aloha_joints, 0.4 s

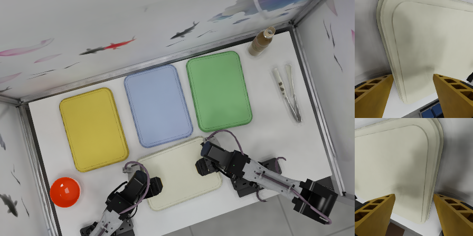R joints 44 63 22 -35 -14 45, 103 -151 25, 0 34 -94, 1 -94 -34, 72. L joints -56 74 28 -28 13 -57, 101 100 25, -2 -35 -94, -1 -94 35, 74. Camera 230 -65 1212, 7 -3 -100, -34 -94 0
[-0.974, 1.286, 0.491, -0.486, 0.221, -0.991, 0.79, 0.763, 1.108, 0.392, -0.614, -0.244, 0.790, 0.77]

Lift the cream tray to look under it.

[-0.977, 1.230, 0.569, -0.559, 0.275, -1.003, 0.77, 0.793, 1.071, 0.484, -0.679, -0.327, 0.809, 0.78]
